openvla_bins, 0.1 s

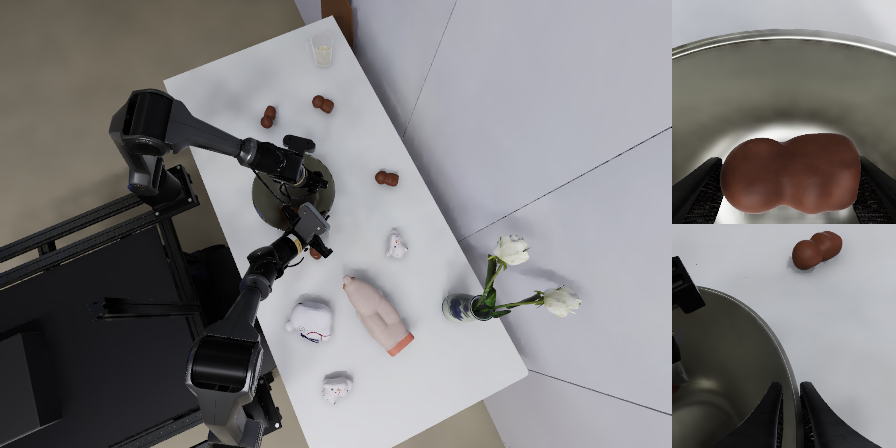R -33 -18 894, 52 -47 72, 67 74 0, 8. L -98 -117 944, 0 3 100, 96 29 -1, 65. Camera 953, 0 -23 -97

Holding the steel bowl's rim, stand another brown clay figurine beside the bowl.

128 128 128 128 128 128 9 127 125 115 128 128 128 63
